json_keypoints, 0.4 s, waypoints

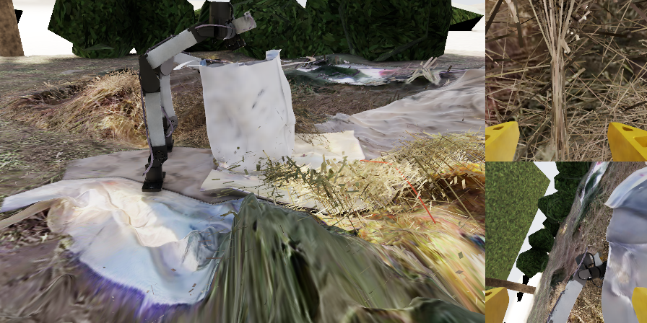R 312 -60 562, 33 94 -1, 40 -15 -90, 86. L 264 522 181, 31 48 -82, 82 -57 -2, 62. Camera 210 -1986 628, 7 95 -29, 100 -7 1
{"right": {"points": [272.7, -173.1, 563.6, 290.7, -51.8, 610.1, 333.1, -67.7, 514.4]}, "left": {"points": [226.3, 464.3, 278.7, 297.9, 498.8, 179.9, 230.2, 545.4, 181.3]}}

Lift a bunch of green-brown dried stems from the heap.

{"right": {"points": [272.6, -173.2, 563.5, 290.5, -51.8, 610.4, 333.2, -67.7, 514.1]}, "left": {"points": [231.4, 476.8, 245.5, 301.8, 508.7, 145.1, 234.2, 554.5, 145.4]}}
